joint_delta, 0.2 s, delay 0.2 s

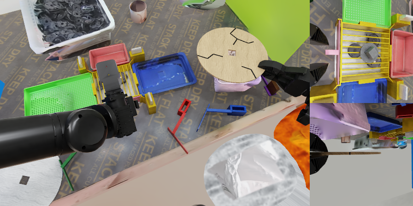R joints -31 -90 66 -77 30 -41 -53, 429 -447 151, 78 62 0, 1 -1 100, 5. L joints -115 24 -127 -117 155 -9 58, 478 25 92, 50 -4 -87, -6 -100 1, 33. Camera 169 21 705, 41 -15 -90, -34 -94 0

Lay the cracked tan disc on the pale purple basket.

R445623475783643346408495 L501500500500500500500499
